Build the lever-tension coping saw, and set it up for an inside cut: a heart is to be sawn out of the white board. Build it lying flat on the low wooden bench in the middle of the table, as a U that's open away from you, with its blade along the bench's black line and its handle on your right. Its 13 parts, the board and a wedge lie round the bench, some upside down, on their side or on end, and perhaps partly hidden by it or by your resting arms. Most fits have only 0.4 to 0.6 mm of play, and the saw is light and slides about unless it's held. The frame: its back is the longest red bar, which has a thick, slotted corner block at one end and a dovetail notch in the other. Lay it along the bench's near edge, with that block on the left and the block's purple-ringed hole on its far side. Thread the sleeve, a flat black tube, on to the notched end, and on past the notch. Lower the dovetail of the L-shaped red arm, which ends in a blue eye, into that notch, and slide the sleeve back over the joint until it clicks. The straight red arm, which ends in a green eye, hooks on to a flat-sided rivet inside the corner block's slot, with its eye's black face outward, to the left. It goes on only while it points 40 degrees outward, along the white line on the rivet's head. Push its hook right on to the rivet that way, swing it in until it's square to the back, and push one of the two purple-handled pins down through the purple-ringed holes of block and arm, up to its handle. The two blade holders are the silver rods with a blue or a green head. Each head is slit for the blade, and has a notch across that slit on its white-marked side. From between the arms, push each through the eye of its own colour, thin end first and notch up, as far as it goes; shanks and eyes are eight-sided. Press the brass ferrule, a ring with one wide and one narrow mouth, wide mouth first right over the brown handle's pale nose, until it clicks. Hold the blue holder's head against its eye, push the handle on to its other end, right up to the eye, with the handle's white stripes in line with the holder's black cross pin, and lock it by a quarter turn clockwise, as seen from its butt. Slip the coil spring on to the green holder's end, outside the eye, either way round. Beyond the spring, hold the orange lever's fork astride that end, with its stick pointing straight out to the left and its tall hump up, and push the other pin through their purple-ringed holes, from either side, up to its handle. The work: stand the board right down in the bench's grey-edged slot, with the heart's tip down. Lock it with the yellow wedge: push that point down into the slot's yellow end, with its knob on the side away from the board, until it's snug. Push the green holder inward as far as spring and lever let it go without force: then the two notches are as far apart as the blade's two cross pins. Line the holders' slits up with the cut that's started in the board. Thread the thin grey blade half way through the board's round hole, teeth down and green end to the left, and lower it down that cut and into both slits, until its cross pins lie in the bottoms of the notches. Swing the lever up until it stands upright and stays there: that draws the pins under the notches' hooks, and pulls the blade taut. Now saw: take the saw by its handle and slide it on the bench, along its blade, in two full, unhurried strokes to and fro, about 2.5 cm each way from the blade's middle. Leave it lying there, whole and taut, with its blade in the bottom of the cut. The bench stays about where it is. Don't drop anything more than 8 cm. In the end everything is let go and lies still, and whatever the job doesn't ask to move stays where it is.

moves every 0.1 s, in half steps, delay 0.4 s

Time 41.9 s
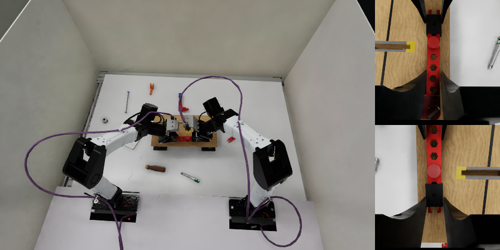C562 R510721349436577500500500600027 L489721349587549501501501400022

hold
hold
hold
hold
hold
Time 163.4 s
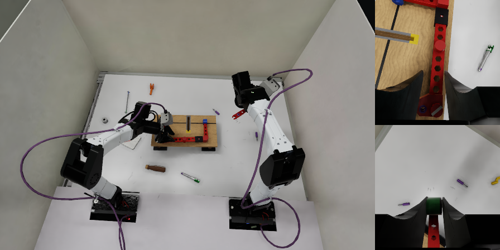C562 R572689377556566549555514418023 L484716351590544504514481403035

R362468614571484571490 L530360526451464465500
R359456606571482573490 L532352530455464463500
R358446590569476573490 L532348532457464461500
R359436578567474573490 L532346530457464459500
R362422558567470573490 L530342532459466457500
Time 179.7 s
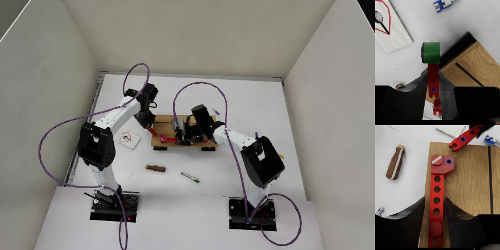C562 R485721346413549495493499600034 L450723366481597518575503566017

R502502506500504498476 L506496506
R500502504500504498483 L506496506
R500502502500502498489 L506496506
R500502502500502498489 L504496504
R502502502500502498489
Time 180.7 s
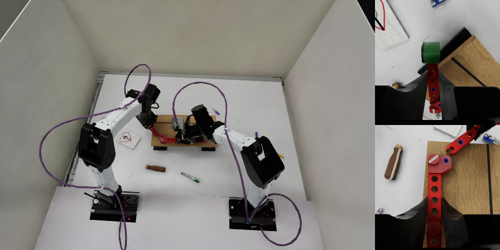C562 R485721347413549496495499600022 L453722366482596520574500567017

R500504502
R500504502
R500504502
R502504502
R502504500
R502504500
R502504500
R500504500
R502504502
R502504502
R500500500
R500496500
R500492500
R500486500
R510488503500502500490 L502502506498502498490
R521488507500506500490 L507502512
R531488510500508500490 L511502517498504498490
R539488513500510500490 L516502523498506498490
R537488509500510500490 L516506527496506498490
R533488508498508500490 L518510525494508498490
R526488504498506500490 L516514523492510501490
R522488502 L518512521492510499490
R522490502 L517510511492508499490
R520494503 L518510499492508499490
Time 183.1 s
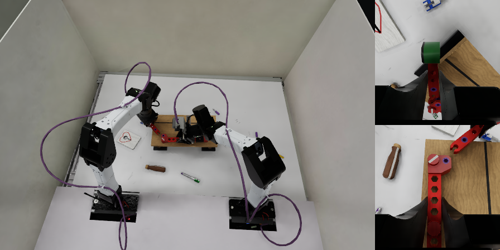C562 R486721348413549498497499600022 L454721369482596522574498567017

R518496501 L517510489490506499490
R510500497 L519510487492506499490
R506502494 L519510485492506499490
R504504494 L519510485492504499490
R504504494 L515510487492502499490
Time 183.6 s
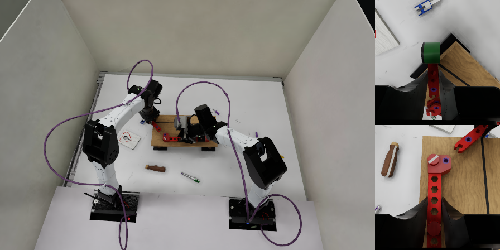C562 R488721349413550501500499600022 L455722372483596523576498565017

R504504494 L511510489492502499490
R504504494 L507510491492500499490
R504504494 L505512492492500499490
R504504494 L505510492492500499490
R504504494 L505510492492500499490
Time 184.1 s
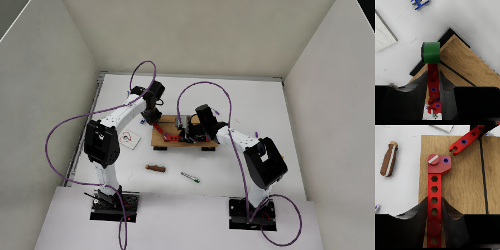C562 R488721349413549501500498600022 L457722371483596523577499563017

R504504496 L506510494494500498490
R504506496 L508510495
R504504496 L508508499
R504504496 L506504500
R504504496 L504500502
R504504496 L502496504
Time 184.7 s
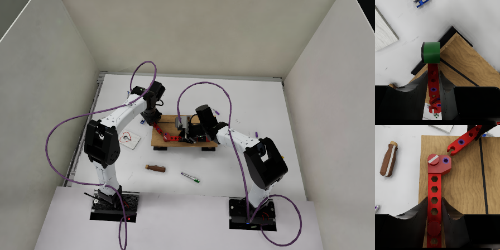C562 R488721349413549501500498600022 L457723369483596521577500563017

R504504496 L502496504
R504504496 L500496504
R502506496 L500496502
R502504496
R502504498
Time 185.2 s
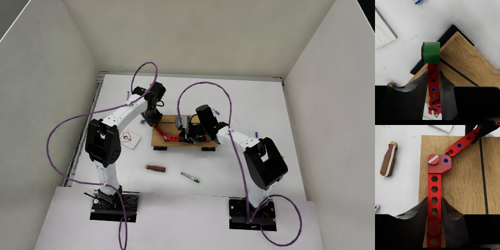C562 R489721349413549501500498600022 L458723369484597519577501563017

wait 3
R502504498 L500498500
R502508500496500498490 L498498498500498500490
R500508500 L498498496
R498508500 L496496494
R498508500 L496496494
R498508500 L496498494
R498508500 L496496494
R498508500 L496496494
R498508500 L496498494
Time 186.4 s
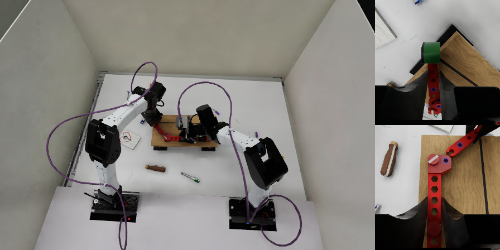C562 R489721349413549501500499600022 L458723369484597519577500564017

R498508500 L496498494
R498508500 L496498494
R498508500 L496498494
R498506500 L496498494
R498508500 L496498496
R498506500
R498506500
R498506500
R498506500
R498506500
R498506500 L500500498
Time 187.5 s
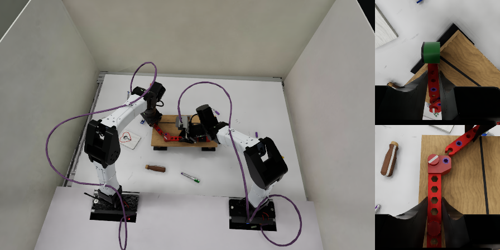C562 R489721349413549500500499600022 L458723368484597519577500564017

R498506500 L502500498
R498508500 L502500496500498502490
R498506500 L504498496
R498508500 L504498496502498502490
R498508500 L504496496
R498506500 L506496496
R498506500 L506494498506500502490
R498508500 L506496496
R498508500 L506498496
R498506500 L508496499
R498506500 L508498499
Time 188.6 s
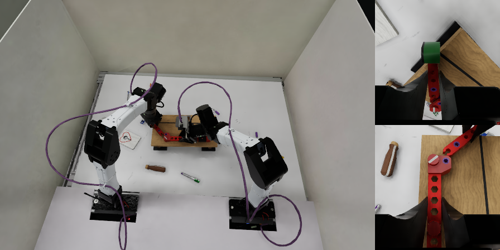C562 R489721349413549500500499600022 L458723367483597519576501565017

R498506500 L510498499
R498506500 L510498497
R498508500 L510498499
R498506500 L512496497
R498506500 L510496501
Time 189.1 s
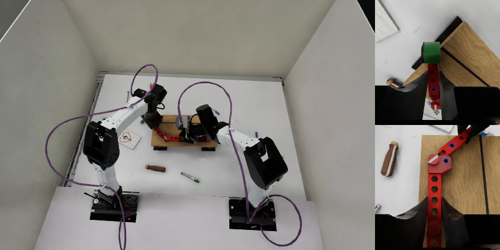C562 R489721349413549500500499600022 L459723365483597518576501565017

R498506500 L506496504
R498506500 L504496506
R498506500 L505496508
R498506500 L503496508
R498506500 L503496508
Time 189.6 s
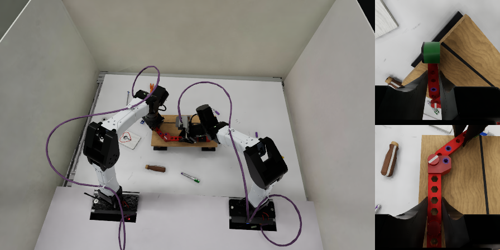C562 R489721349413549500500499600022 L460723364483597519576501565017

R498506500 L503496508
R498506500 L502496506
R498506500 L502498506
R498506500 L502498506
R498506500 L502498506
R498506500 L502498506
R498506500 L500498504
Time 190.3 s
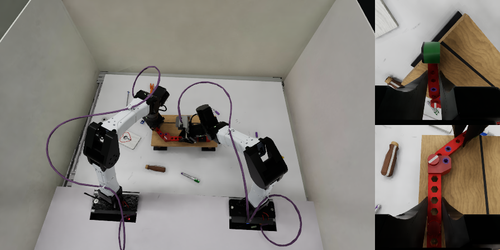C562 R489721349413549500500499600022 L461723363482596519576501565017

R498506500
R498506500
R498506500
R498506500 L504500502
R498506500 L506500504502500498490
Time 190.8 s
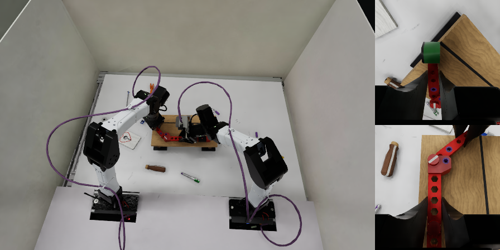C562 R489721349413549500500499600022 L461723364482596520576501565017

R498506500 L506500504
R498506500 L506500502
R498506500 L508500499
R498506500 L508500495
R498506500 L510500493
R498506500 L509500491
R498506500 L511500489
R498506500 L513502487
R498506500 L515502485
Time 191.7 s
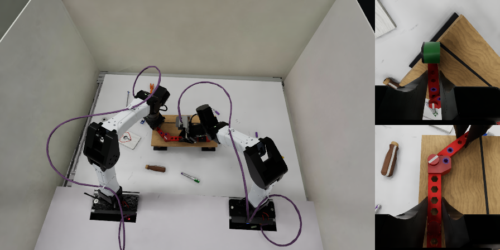C562 R489721349413549500500499600022 L461723364482596521576500565017

R498506500 L517502483
R498506500 L517502485
R498506500 L517504485496504494490
R498506500 L517504485496504494490
R498506500 L517504485496504494490
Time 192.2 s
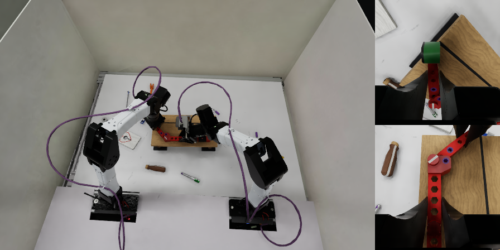C562 R489721349413549500500499600022 L461722364481595522576500565017

R498506500 L517504485496504494490
R498506500 L517504487496504494490
R498506500 L515504487496504496490
R498506500 L515504487496504496490
R496506500 L513504489496502494490
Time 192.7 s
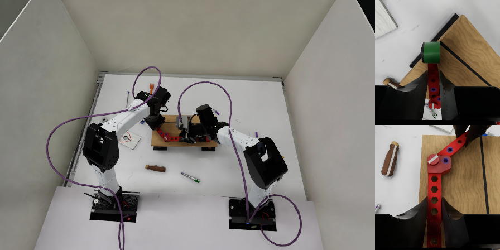C562 R489721349413548500499499600022 L461722364480595523576500565017

R496506500 L513504489496502494490
R496506502 L511504489494502494490
R496506502 L511504491494502494490
R496506502 L511502491494502494490
R496506502 L511502491494502494490
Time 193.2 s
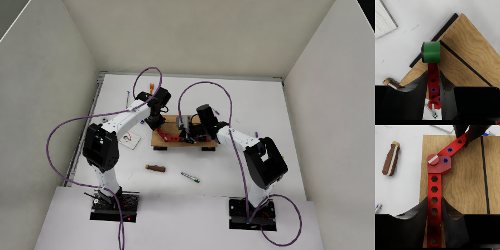C562 R489721348412548499499500600022 L461722364480595524576500565017

R496506502 L511502491496502494490
R494506502 L510502493496502494490
R494506504 L510502495
R494506504 L508502495
R494506506
R494506506
R496508504500504498490 L506502496498500498490
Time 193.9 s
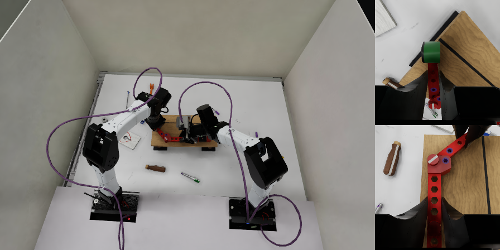C562 R489721348412548498498501600022 L463723362482596522577499564017

R498510504 L510504493498500498490
R498510502 L504504500
R496510504 L496504506
R496508504 L496504506502496504490
R496508504 L496506504504496502490
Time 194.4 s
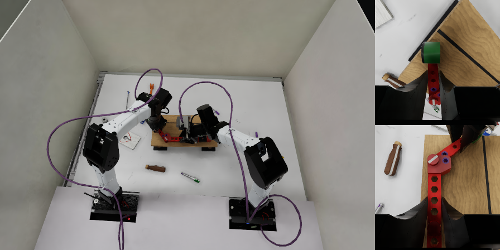C562 R489721348412548498498501600022 L465723360485597519578500563017

R494506504502504500490 L496506504504498500490
R494506504 L496506506502498504490
R494506504 L497504508502498506490
R496508504 L497502508504496506490
R496508504 L499500508504496506490
R496508504 L497500508506494504490
R496508504 L495500508504494504490
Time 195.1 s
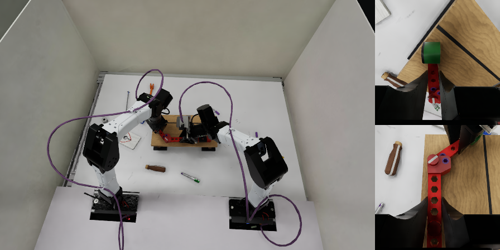C562 R490721348412548498498502600022 L465723360486597519578499562017

R496508504 L494500506502494504490
R496508504 L494502504500494504490
R496508504 L496502504502496504490
R496508504 L498504506504496504490
R496508504 L498504504504496506490
R496508504 L498506502502496506490
R496508504 L498506500502496506490
R496508504 L498506502502496506490
R496508504 L498506502502496506490
R496508504 L498506502502496506490
R496508504 L498506502502496506490
R496508504 L498506502502496506490
R496508504 L498506502502496506490
R496508504 L498506502502496506490
R496508504 L498506504502496506490
R496508504 L498506502502496506490
R496508504 L498506502502496506490
R494508504 L498506504502496506490
R494508504 L498506504502496506490
R496508504 L498506504502496506490
R496508504 L498506504502496506490
R494506506 L502504504500504504490
R493506511 L506502504498512504490
R493506509 L511502507498524504490
R495506508 L515502511500534504490
R494508506 L519502515500542504490
R494508506502504496490 L521502517500546504490
R494508506502506496490 L521502519500550504490
R495508508502506498490 L521502519500550504490
R495506510504506498490 L521502517500550504490
R495508510504506498490 L521500517500548504490
R495508508502506498490 L521500515500548504490
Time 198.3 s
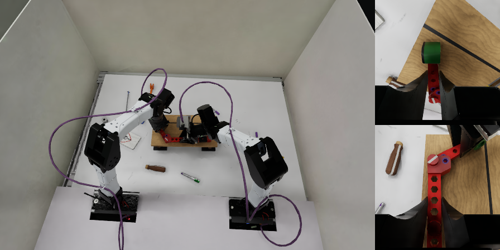C562 R490721347412548497498502600022 L468723361489597521589500546017

R495508508502506498490 L519502515500546504490
R495508508502506498490 L517500513502546504490
R494508506502506496490 L515500513502544504490
R494508506502506498490 L511500511502536506490
R495508508502506498490 L509500511502530506490
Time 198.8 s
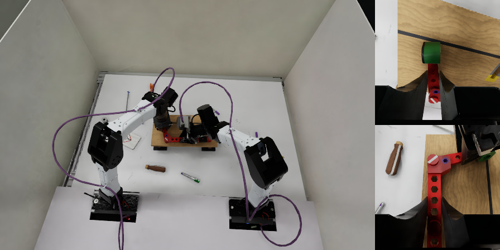C562 R490721347412548497498502600022 L471723362495597523598500522017

R495508510502506498490 L503500512502520506490
R495508508502506496490 L499500512502514506490
R495508508502506498490 L499500510502512506490
R495508508502506498490 L499500510500510506490
R495508510504506498490 L497500510500510506490
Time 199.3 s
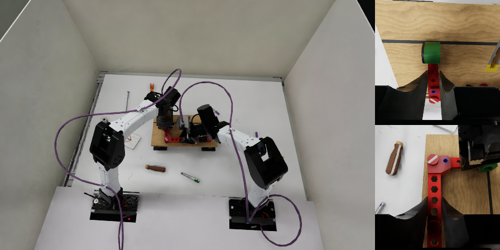C562 R490721347412548497498502600022 L474723363501597524600499501017

R495508508502506498490 L497500510500510506490
R494508506504504498490 L497500508502508506490
R494508506504504498490 L497500508502506504490
R494508506504504498490 L496500506502504504490
R494508506504504498490 L496500506
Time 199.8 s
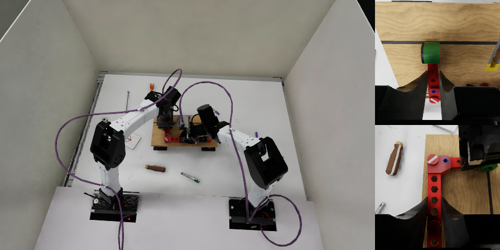C562 R490721347412548497498503600022 L475723363501597523600499499017

R494508506504504498490 L496500506
R494508506504504498490 L494500506
R495508508504504498490 L494500506
R495508508504504498490 L494500506
R494508506504504498490 L496500506
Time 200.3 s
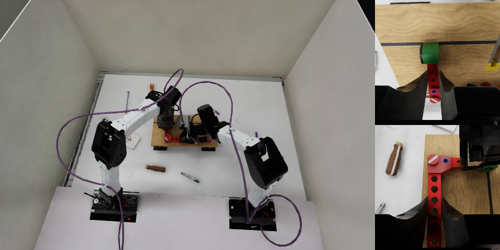C562 R490721347412548497499503600022 L475723363501597522600500496017

R494508506504502498490 L496500506
R494508506506502498490 L496500506
R496504504502502500490 L498502504
R498500500500500500490 L500504502500500500490
R498500500500500500514 L500504502
hold
L498504500
R500500500500500500490 L500500500500500500490
R500500500500500500489 L500500500500500500490
R500500498500500500491
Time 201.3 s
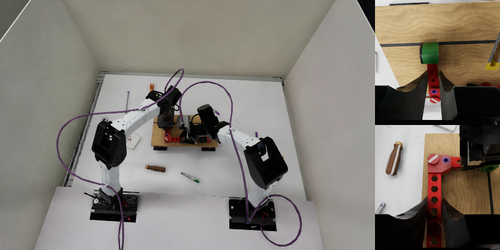C562 R490722346413548495498507600033 L476723363503598522600499492017

L498502496
L498502496
L498500498498500500490
L500500500
hold
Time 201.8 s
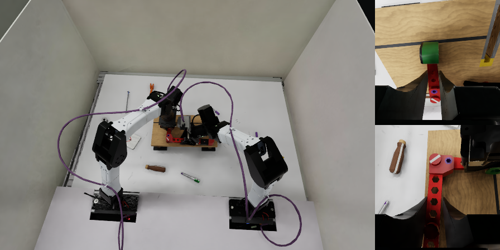C562 R491722346413548495498507600025 L478723363504597523599498489017

hold
hold
hold
hold
hold
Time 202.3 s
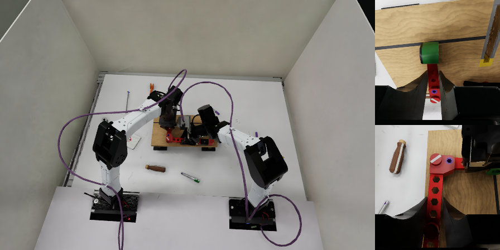C562 R491722346413548495498507600024 L478723363504597523599499488017

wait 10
R500498500
R500496500
R500496500500500500513
R500496500500500500513
R500496502502500500510
R501498508 L496500506
R501498508 L497500508506498502490
R501498508 L497500508506498502490
R507486510 L497500508506498502490
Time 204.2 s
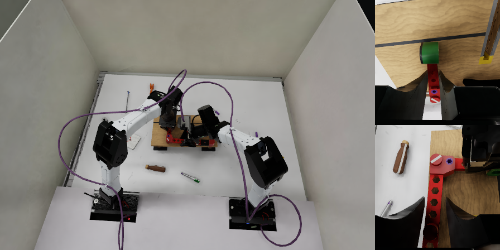C562 R491722345412548493498510599036 L478723362505598520599497488017

R515476511 L497500508506498502490
R523460510 L497500508
R527444510 L496500506
R537422511 L496500504
R537400515506498506500
R554386526504506504491
R565372541506514502491 L498496500
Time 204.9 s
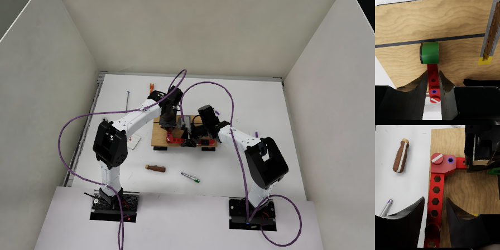C562 R493722345414550494499511599036 L478723362505597522599497489017

R575384565504528496493
R582406580497538488500 L498498498
R586432584491544483500 L498496498
R590450584484550479500 L498496500
R598466577480554477500 L498496500
